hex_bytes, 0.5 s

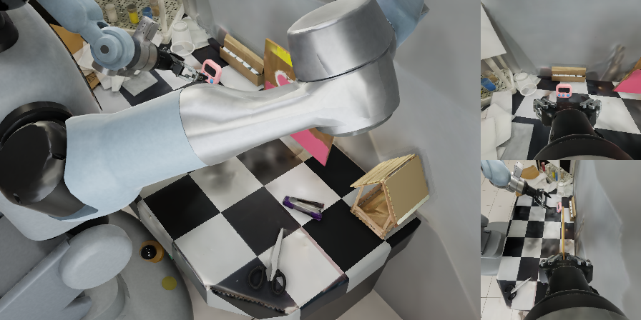R 175 680 760, -22 92 31, 79 -2 62, 7. L -116 854 1011, 56 64 52, 68 0 -73, 102. Camera 930, 1 78 63, 100 -1 0

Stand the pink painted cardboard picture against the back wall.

8508A08AB86A7E986EFFF80080080080080080002A
